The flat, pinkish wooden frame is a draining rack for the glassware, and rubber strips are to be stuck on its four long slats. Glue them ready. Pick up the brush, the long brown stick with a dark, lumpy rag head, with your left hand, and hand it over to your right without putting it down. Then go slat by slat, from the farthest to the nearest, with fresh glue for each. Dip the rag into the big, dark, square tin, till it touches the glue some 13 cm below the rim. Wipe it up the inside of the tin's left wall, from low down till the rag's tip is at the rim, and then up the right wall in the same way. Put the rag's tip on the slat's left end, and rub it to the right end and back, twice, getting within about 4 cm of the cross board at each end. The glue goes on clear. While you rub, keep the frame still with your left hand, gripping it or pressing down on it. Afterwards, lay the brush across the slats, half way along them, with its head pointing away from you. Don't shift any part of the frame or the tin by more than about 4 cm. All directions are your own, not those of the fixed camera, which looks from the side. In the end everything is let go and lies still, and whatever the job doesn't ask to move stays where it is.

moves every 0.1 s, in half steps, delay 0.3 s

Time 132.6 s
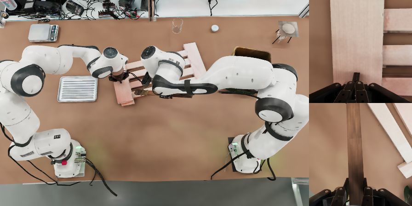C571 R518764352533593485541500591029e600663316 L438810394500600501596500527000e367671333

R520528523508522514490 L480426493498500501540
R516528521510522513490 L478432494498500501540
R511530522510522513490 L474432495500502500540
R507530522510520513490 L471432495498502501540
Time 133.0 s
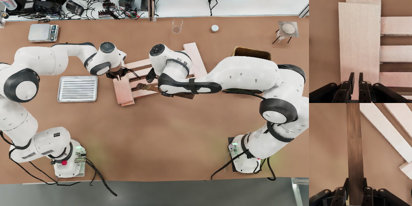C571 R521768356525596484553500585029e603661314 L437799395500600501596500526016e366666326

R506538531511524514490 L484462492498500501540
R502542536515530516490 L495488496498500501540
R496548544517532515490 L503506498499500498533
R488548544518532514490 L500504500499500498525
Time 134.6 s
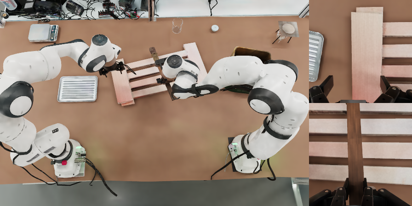C571 R512798388495598517596500529029e598667323 L432785394500600500597500526087e367659314

R496530508507502502490
R498526507506502501490
R496520505
R498510504
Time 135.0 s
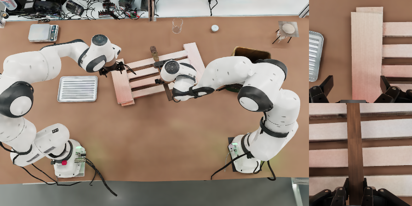C571 R510806391494597523597500525029e593672326 L432785394500600500597500526087e367659313

R500508503
R500512503
R498516501501500502490
R498514501
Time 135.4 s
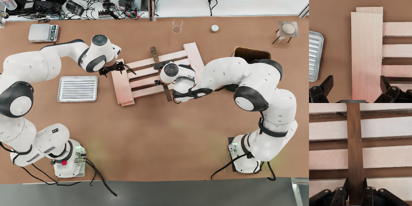C571 R510811392495597525597499524029e590674328 L432785394500600500597500526087e367659313

R500508503
R501508502
R500506500
R500504500
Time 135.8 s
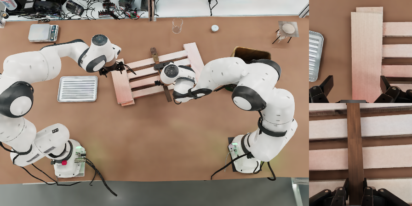C571 R510813392494597525597500524029e589675328 L432785394500600500597500526087e367659313

hold
hold
R501500502503500500524
R501500502503500500524
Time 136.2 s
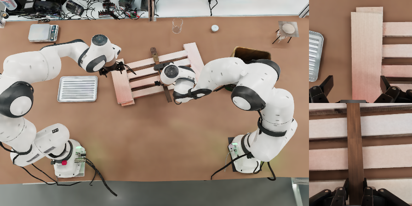C571 R510814392494597525597500524029e589676329 L432785394500600500597500526087e367659313

R500500500500500500524
R502500499500500500516
R500500500500500500506
hold
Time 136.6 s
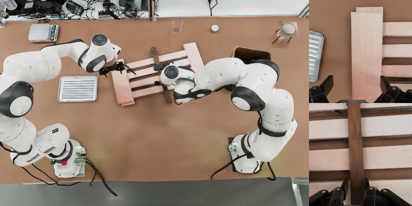C571 R510814392494596526597500524041e589676328 L432785394500600500597500526087e367659313

hold
hold
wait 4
R500474500
R500450500
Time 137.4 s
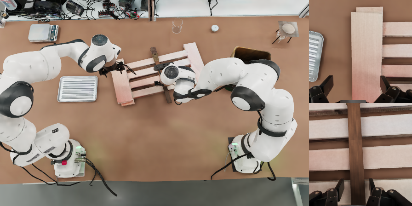C571 R510814392494596526597500524052e589675328 L432785394500600500597500526087e367659313

R503412490499500498535
R506396478497498500535
R504392472497498500532
R507400472497500500522
R504448482499500498512
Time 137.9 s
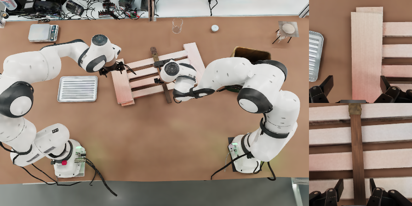C571 R509802392494596527597500524060e593670324 L432785394500600500597500526087e367659313

R502488493
R502514499
R498506504
hold
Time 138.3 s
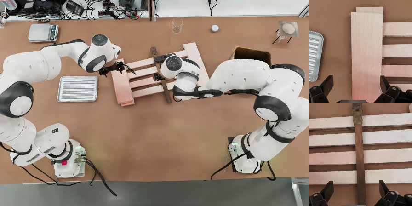C571 R510785387494596526597499524087e601663316 L432785394500600500597500526087e367659313

hold
hold
hold
hold
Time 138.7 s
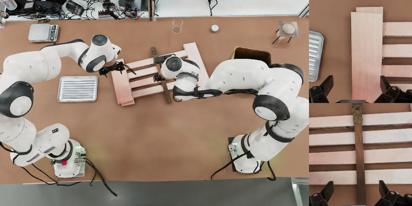C571 R510786388494596526597500524087e601663316 L432785394500600500597500526087e367659313

hold
hold
hold
hold
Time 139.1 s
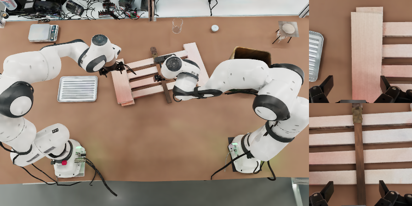C571 R510786388494596526597500524087e601663316 L432785394500600500597500526087e367659313

hold
hold
hold
hold
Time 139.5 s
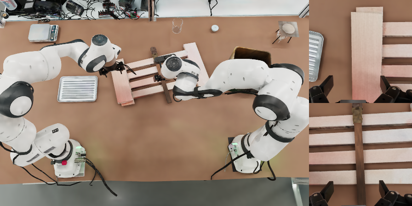C571 R510786388494596526597499524087e601663316 L432785394500600500597500526087e367659313

hold
hold
hold
hold
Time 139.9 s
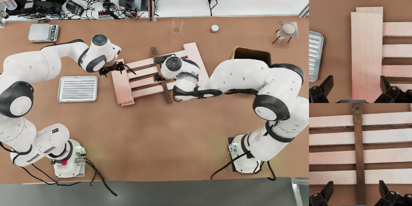C571 R510786388494596526597499524087e601663316 L432785394500600500597500526087e367659313

done
